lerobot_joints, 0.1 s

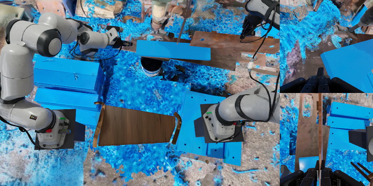R joints 18 -22 -28 -137 -9 108 94, 381 -586 267, -18 3 -98, -97 13 18, 6. L joints -22 46 -7 -117 54 212 -61, 495 19 35, 28 -69 -67, -47 -71 53, 0. Camera -175 -17 1163, 28 -1 -96, -4 -100 0
{"right_j1.pos": 17.8, "right_j2.pos": -21.6, "right_j3.pos": -27.9, "right_j4.pos": -137.2, "right_j5.pos": -9.4, "right_j6.pos": 107.5, "right_j7.pos": 93.7, "right_grip.pos": 7, "left_j1.pos": -21.8, "left_j2.pos": 46.2, "left_j3.pos": -7.0, "left_j4.pos": -116.8, "left_j5.pos": 53.8, "left_j6.pos": 211.6, "left_j7.pos": -60.6, "left_grip.pos": 0}

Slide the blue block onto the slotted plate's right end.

{"right_j1.pos": 17.8, "right_j2.pos": -21.6, "right_j3.pos": -27.9, "right_j4.pos": -137.2, "right_j5.pos": -9.4, "right_j6.pos": 107.5, "right_j7.pos": 93.7, "right_grip.pos": 0, "left_j1.pos": -23.1, "left_j2.pos": 46.6, "left_j3.pos": -6.1, "left_j4.pos": -117.5, "left_j5.pos": 51.8, "left_j6.pos": 212.7, "left_j7.pos": -59.2, "left_grip.pos": 0}
